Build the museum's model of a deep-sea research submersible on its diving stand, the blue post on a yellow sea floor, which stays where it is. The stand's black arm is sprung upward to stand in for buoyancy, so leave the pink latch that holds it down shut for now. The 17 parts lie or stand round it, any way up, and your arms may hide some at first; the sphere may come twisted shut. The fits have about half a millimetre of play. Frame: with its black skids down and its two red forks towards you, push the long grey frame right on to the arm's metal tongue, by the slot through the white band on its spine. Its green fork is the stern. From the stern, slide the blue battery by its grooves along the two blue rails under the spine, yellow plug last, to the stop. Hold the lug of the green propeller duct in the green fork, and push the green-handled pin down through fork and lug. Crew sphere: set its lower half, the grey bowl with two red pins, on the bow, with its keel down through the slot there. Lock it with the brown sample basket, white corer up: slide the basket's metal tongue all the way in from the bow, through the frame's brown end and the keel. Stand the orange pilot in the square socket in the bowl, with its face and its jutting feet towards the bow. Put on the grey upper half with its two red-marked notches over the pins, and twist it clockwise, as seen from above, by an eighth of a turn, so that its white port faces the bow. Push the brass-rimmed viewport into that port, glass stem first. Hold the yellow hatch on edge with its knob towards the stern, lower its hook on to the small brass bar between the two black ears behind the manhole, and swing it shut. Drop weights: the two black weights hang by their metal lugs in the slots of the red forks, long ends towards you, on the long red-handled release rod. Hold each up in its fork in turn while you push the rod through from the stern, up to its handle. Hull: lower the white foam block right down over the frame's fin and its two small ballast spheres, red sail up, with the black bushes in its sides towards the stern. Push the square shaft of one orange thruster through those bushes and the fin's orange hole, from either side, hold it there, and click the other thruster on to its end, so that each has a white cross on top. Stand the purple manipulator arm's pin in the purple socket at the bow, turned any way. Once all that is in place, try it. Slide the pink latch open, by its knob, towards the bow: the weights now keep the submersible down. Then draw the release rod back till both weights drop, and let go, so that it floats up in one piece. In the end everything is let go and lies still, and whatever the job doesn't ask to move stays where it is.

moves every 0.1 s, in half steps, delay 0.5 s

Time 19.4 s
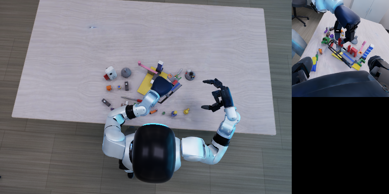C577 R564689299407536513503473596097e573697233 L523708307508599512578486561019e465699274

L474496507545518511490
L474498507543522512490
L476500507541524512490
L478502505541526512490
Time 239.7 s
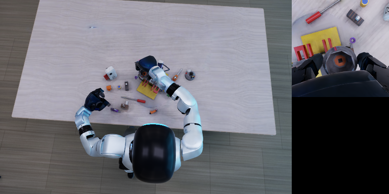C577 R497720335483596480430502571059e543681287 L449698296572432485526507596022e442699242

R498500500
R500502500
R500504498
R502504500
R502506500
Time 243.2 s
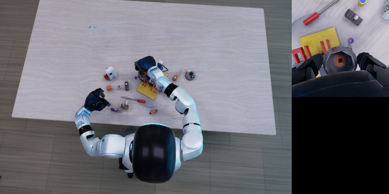C577 R495721335483597481432503573059e541681287 L449698296572432485526507596022e442699242

R502514500
R502512500
R502510500
R502508498
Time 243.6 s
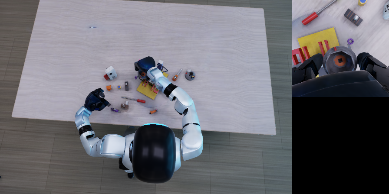C577 R495723335483597480432503573059e540682287 L449698296572432485526507596022e442699242

R502508498
R502508498
R502508500
R502508498
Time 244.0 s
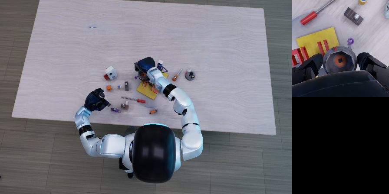C577 R495725335483596480432503573059e539682286 L449698296572432485526507596022e442699242

R502508500
R502506500
R502506500
R502506498
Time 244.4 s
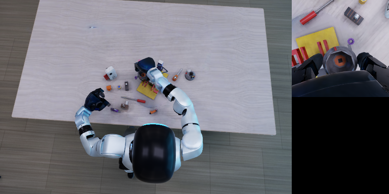C577 R495725335483597480432503573059e539682286 L449698296572432485526507596022e442699242

R502506498
R502508498
R502508498
R502508498
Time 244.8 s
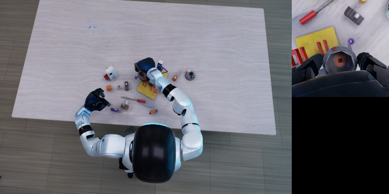C577 R495726335483596480432503573059e539682286 L449698296572432485526507596022e442699242

R502506498
R502506498
R502506498
R502506498
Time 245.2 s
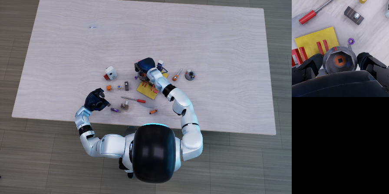C577 R495726335483597480432503573059e538682286 L449698296572432485526507596022e442699242

R502506498
R502506498
R500500500500500500490
hold
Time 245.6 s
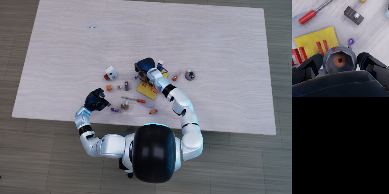C577 R495726335483597480432503573059e538682286 L449698296572432485526507596022e442699242

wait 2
R500500500500500500516
R500500500500500500516
R500500500500500500512
R500500500500500500508
R500502500500500500507
R500502500500500500506
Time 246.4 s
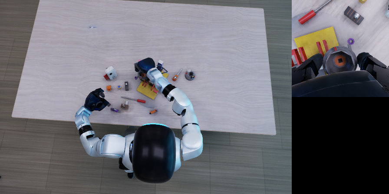C577 R495726335483597480432503573059e538682286 L449698296572432485526507596022e442699242

R500500500500500500505
R500500498500500500505
R500500498500500500505
R500502500500500500505
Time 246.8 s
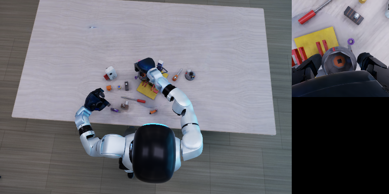C577 R495726336483597480432503573064e538682286 L449698296572432485526507596022e442699242

R502504500498500498505
R502504500498500498505
R500500498500500500505
hold
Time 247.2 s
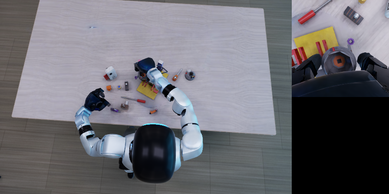C577 R494726335483597481432502573064e538682286 L449698296572432485526507596022e442699242

hold
hold
R502504500
hold
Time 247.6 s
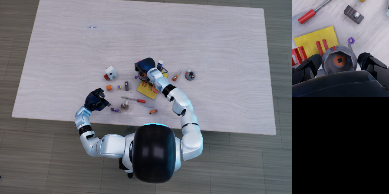C577 R495727336483597480432503574065e538682286 L449698296572432485526507596022e442699242

hold
hold
hold
hold
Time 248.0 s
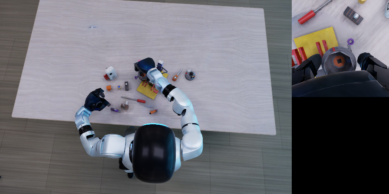C577 R495726335483597481432502573065e538682286 L449698296572432485526507596022e442699242

hold
R502482502
R506466506 L498500500
R495462486498490498500
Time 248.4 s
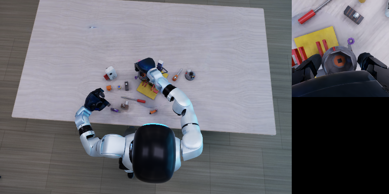C577 R495727336483597481432503574065e539682286 L449698296572432485526507596022e442699242

R482466469498480498500
R465486446498472498496
R460506434498468496500
R462514438498472496500
R464516440498472498500
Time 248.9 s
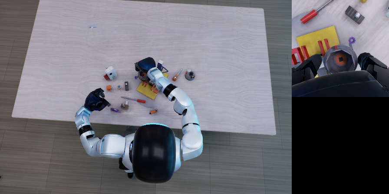C577 R496724335484597480431504573065e540682286 L449698296572432485526507596022e442699242

R460518436498472500500
R460518434498472500500
R456516432500472502494
R458516432500472504494
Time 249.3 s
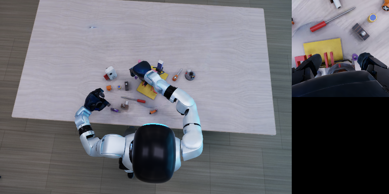C577 R489723325490596476419506559065e542683286 L449698296572432486526507596022e442699242

R460516436502474506495
R462514438502474506500
R465514444502478506500
R469512452502480506500
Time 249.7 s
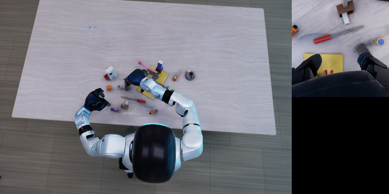C577 R483727314495596473411508546064e541685285 L449698296572432485526507596022e442699242

R474508459502484506500
R480504471500490504500
R485506477500492504500
R487510481500494504500
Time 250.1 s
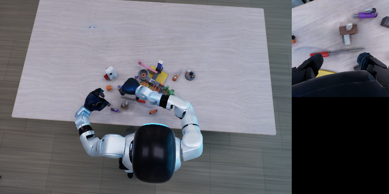C577 R477730304496596473405505532061e539688283 L449698296572432485526507596022e442699242

R489512485
R491510486
R491510486500498502500
R491510486500496502500
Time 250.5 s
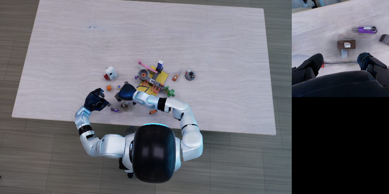C577 R474732298497596474403503525061e538690281 L449698296572432485526507596022e442699242

R491510488
R493506490
R496502492
R496498496
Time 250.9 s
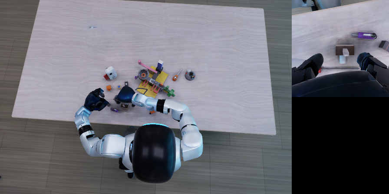C577 R472734296496597474403503523061e537691281 L449698296572432485526507596022e442699242

R496498498
R496498498
R496498496
R496496496
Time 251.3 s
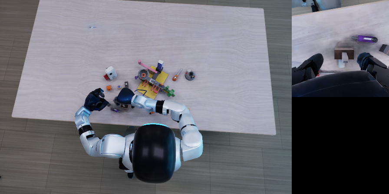C577 R472736295497597475402503521061e536691280 L449698296572432485526507596022e442699242

R496496496
R496496496
R496496496
R496496496
R496498496
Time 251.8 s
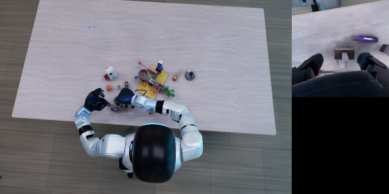C577 R472736295497597475402502521061e536691280 L449698296572432485526507596022e442699242

R496498498
R496498498
R496498496
R496496496
R496496496
R496496496
R496496496
R496498496
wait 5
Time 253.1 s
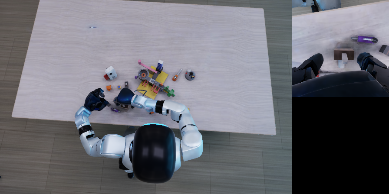C577 R472736294497597475402502521061e536691280 L449698296572432485526507596022e442699242

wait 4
R500508498498500502500
R498516494
R498518494
R500518492
R502518494
R502518492
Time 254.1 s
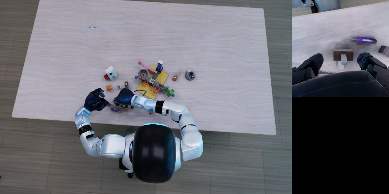C577 R471736294496596474402501522060e536692279 L449698296572432485526507596022e442699242

R500516494
R502518494
R502512494
R502508496
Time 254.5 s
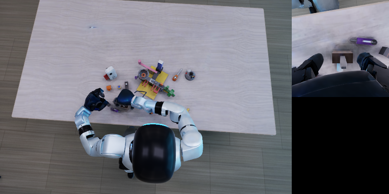C577 R471739293495596473403501522060e535693278 L449698296572432485526507596022e442699242

R502504496
R502504496
R502502496
R502502496
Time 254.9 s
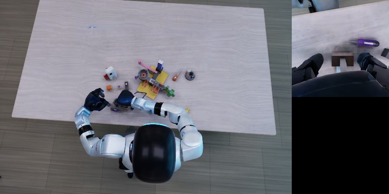C577 R471741293495596474403501522060e534693278 L449698296572432485526507596022e442699242

R502502496
R502502496
R502504496
R502504496
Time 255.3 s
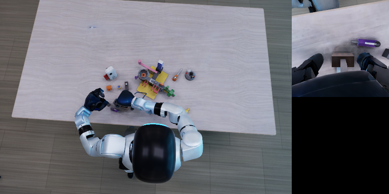C577 R471741293495596474402501522060e534694277 L449698296572432485526507596023e442699242

R502502498
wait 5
R502502498
R502504498500498500500
R502504500502498500460
R502502500502498500460
R502502502500500500460
R502502502500500500465
R502502502500500500465
R502502504500502498465
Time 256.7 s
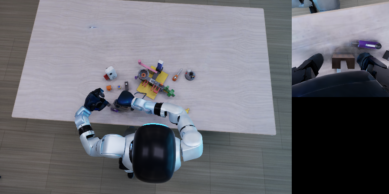C577 R471742292495596473402501520050e534694277 L449698296572432485526507596023e442699242

hold
R502502504
hold
hold
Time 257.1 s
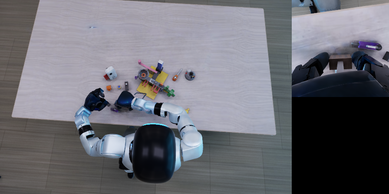C577 R471742292495596474402501520038e534694277 L449698296572432485526507596023e442699242

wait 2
R502482502
R502466502
R510434501506496504490
R514410503511492509490
R534396506523484515490
R545394511531480518490
